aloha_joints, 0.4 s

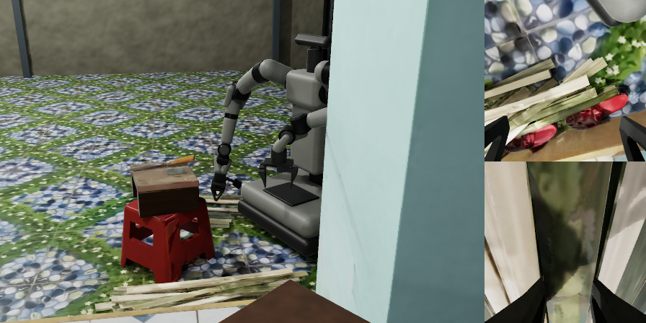R joints -22 65 -80 -74 -63 -1 -14, 204 -418 56, 12 -11 -99, 61 79 -1, 33. L joints -43 84 -62 -141 -30 6 -71, 301 191 359, 0 1 -100, -72 69 1, 89. Camera 1286 1455 1032, -52 -78 -34, -84 55 0
[-0.748, 1.472, -1.086, -2.470, -0.525, 0.097, -1.231, 0.99, -0.391, 1.134, -1.396, -1.291, -1.094, -0.025, -0.250, 0.36]

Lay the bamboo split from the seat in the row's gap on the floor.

[-0.748, 1.472, -1.086, -2.470, -0.525, 0.097, -1.231, 0.99, -0.346, 1.071, -1.348, -1.217, -1.099, -0.025, -0.248, 0.00]
